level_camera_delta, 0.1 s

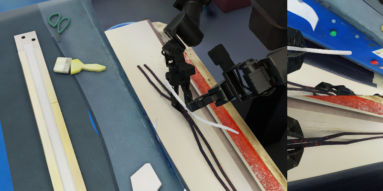R 160 1138 854, 20 84 -50, -92 0 -38, 22. L 149 905 694, -60 77 21, 63 29 72, 9. Camera 1233, 0 77 63, 100 0 0

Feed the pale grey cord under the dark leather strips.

R500500500500500500490 L526526503502493497491
